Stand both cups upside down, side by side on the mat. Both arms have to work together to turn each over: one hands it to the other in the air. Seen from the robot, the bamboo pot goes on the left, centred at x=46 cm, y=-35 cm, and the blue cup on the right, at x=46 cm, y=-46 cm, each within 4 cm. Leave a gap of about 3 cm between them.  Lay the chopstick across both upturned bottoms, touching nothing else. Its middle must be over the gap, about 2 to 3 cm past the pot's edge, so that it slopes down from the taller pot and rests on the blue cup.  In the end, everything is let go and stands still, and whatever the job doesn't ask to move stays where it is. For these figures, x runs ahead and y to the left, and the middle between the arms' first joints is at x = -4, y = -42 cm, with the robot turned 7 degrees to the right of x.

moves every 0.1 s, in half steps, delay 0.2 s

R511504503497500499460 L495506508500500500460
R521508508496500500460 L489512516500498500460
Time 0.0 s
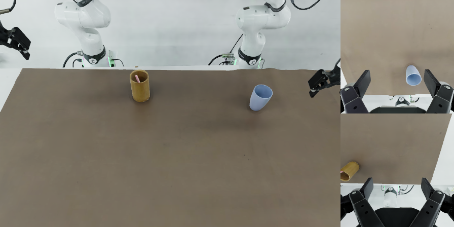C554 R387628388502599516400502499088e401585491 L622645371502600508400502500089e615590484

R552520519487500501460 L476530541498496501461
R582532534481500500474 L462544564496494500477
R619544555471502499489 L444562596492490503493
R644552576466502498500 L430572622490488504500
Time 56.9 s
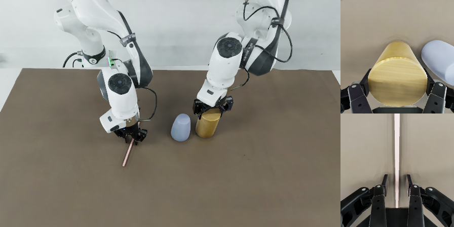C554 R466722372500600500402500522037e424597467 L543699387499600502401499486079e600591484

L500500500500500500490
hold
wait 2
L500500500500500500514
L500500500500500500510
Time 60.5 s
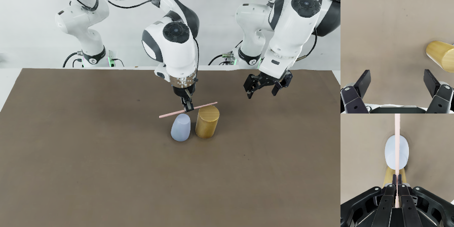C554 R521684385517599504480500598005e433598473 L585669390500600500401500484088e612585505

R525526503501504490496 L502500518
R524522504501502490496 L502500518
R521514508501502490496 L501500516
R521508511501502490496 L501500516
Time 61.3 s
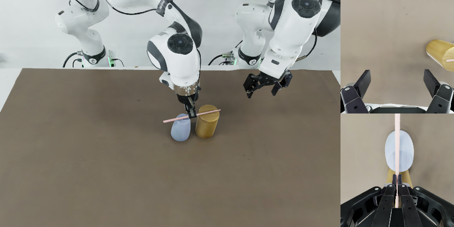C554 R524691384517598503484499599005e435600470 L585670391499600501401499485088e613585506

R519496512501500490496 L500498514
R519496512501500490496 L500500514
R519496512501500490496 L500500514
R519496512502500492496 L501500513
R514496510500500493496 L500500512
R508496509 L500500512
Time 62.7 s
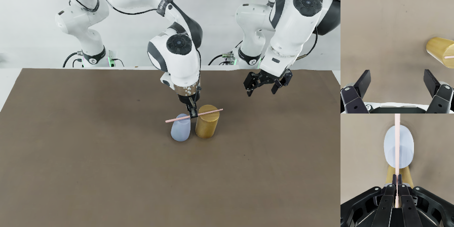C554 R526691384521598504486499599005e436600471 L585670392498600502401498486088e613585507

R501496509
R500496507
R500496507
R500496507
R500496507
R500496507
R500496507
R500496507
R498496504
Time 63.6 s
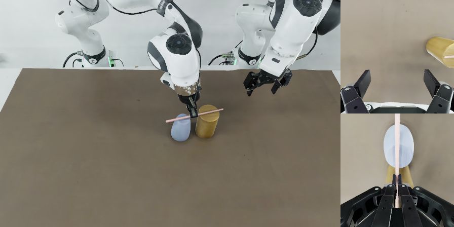C554 R526691385521598504486499599005e435600471 L585670393498600502401498486088e613585507

R498496501
R497498499
hold
hold
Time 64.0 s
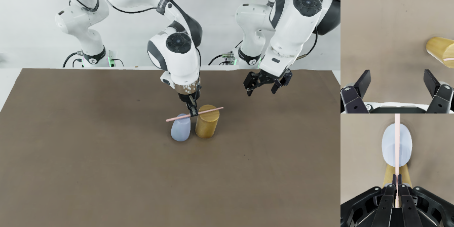C554 R527691386522598504485500599005e435599471 L585670393498600502401498486088e613585507

R498500497
R500500496
R498500497
R498502497500498500496
R496502498
R496504498500496500496
R496504498500498500540
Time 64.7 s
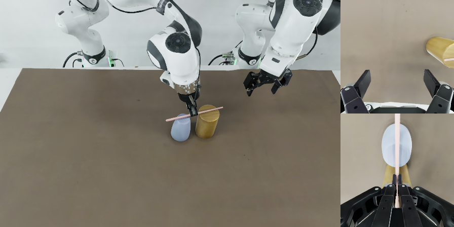C554 R526691386522598504484500599005e435599472 L585670393498600502401498486088e613585507

R496502498500498500540
R498500497500500500540
R498500497500500500527
R498498497500500500515
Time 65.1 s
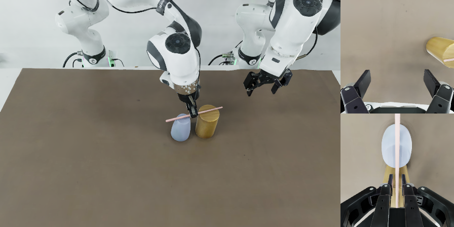C554 R526691386522598504483500599030e435599472 L585670393498600502401498486088e613585507

R498498497
R495490496
R493482497
R488460496
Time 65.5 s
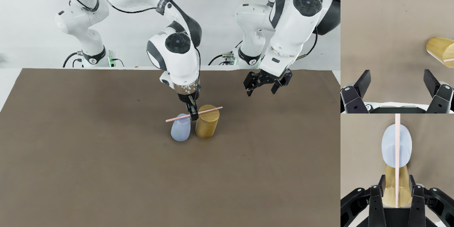C554 R526691386522598504483500598046e435599472 L585670393498600502401498486088e613585507

R481440496
R464418494
R453402492
R443398488
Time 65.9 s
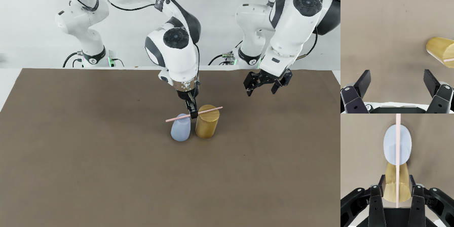C554 R525686385522597503483501599046e433598473 L585670393498600502401498486088e613585507

R438400487
R448424488
R460446489
R478474490
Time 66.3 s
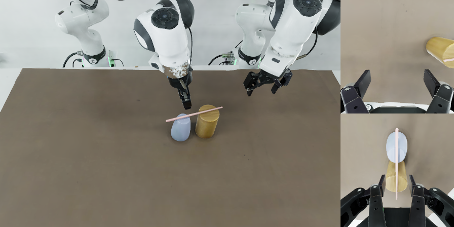C554 R517671385523597503483501599046e428594477 L585670393498600502401498486088e613585507

R490490492
R496500490
R496500490
R496500490
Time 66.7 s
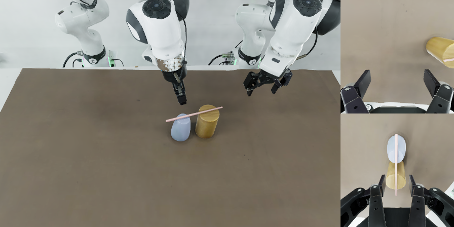C554 R514666385523597503483501599046e426592479 L585670393498600502401498486088e613585507

R496500490
R498500489
R498500489
R498500489
R500500488
R500500488
R500500488
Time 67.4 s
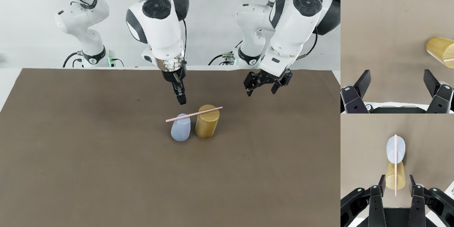C554 R514666385523597503483501599046e426593478 L585670393498600502401498486088e613585507

R500500488
R500500488
R502502487
R503502489
R505504492
R503504498
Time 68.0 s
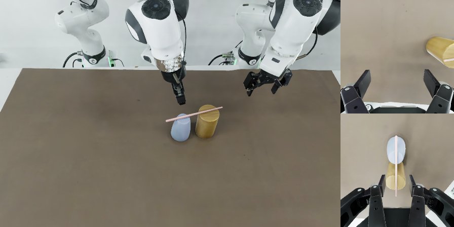C554 R513666384522597504483500599046e426593478 L585670393498600502401498486088e613585507

hold
hold
hold
hold
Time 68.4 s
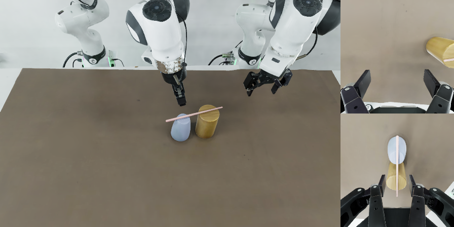C554 R513666384522597504483500599046e427593477 L585670393498600502401498486088e613585507

hold
hold
hold
hold
hold
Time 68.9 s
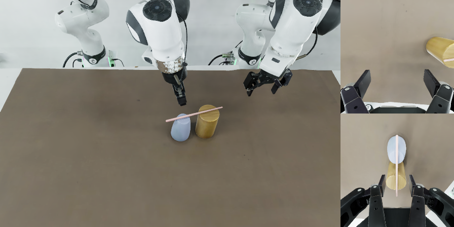C554 R514666384522597504483500598046e427593477 L585670393498600502401498486088e613585507

hold
hold
hold
hold
hold
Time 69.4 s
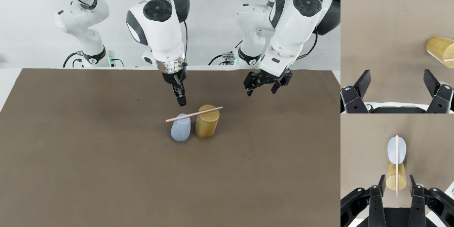C554 R513666384522597504483500598046e427593477 L585670393498600502401498486088e613585507

done
